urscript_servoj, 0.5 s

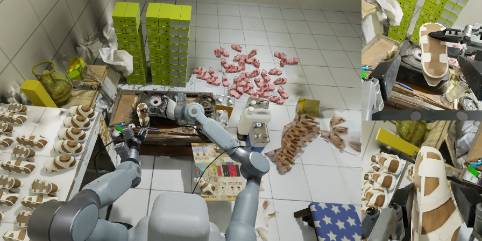R joints 24 74 -40 72 146 -38 26, 610 230 399, 24 87 -43, 42 -49 -76, 45. L joints -120 -80 148 -142 161 -36 1, 503 241 432, 95 10 -28, 20 -90 38, 69. Camera -80 5 1338, 57 3 -82, 9 -100 3
servoj([0.4276, 1.2888, -0.7059, 1.2598, 2.5539, -0.6592, 0.4619]) # right
rq_move(143) # right
servoj([-2.0861, -1.3983, 2.5840, -2.4713, 2.8053, -0.6337, 0.0177]) # left
rq_move(81) # left

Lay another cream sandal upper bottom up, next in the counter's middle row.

servoj([0.4618, 1.3317, -0.7079, 1.1918, 2.6246, -0.6749, 0.5080]) # right
rq_move(255) # right
servoj([-2.0188, -1.4443, 2.5627, -2.4806, 2.7534, -0.7117, 0.0981]) # left
rq_move(80) # left
